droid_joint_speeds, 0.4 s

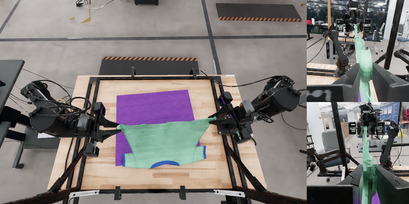R joints 40 46 62 -18 32 6, -102 -193 449, -14 99 -3, 99 13 -9, 12. L joints -40 62 67 -7 -41 -6, -129 132 449, 2 -100 -2, -100 -2 9, 12. Camera -253 8 928, 42 0 -91, -1 -100 -1

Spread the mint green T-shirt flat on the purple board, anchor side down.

[-0.28, -0.10, -0.10, -0.02, -0.25, 0.06, 1.00, 0.15, -0.12, -0.15, 0.03, 0.11, -0.08, 1.00]
